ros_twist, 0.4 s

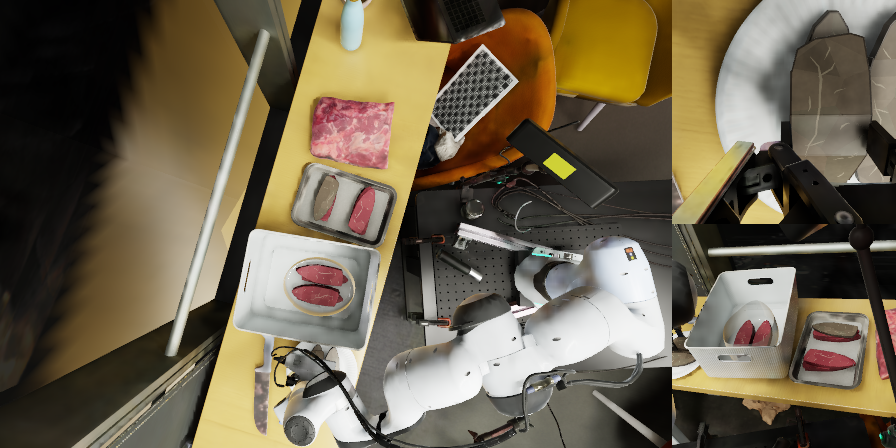R 691 286 43, -1 2 -100, -98 20 2, 56. Camera 603 -141 1175, 0 -3 -100, -100 2 0

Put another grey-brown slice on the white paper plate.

twist: {linear: {x: 0.001, y: 0.001, z: 0.000}, angular: {x: 0.00, y: -0.01, z: -0.01}}
gripper: {position: 0.035}
